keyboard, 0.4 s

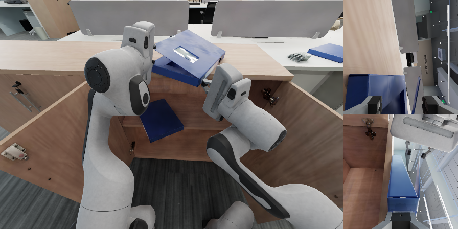R 123 264 422, -54 -10 84, 5 -100 -8, 0. L -74 192 512, 30 19 93, 18 -97 14, 44. Camera 1168, 0 71 70, 100 0 0

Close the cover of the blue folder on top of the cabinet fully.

R> d1 r1 w1 L> a4 f3 s4 k14 q1 l1 z3
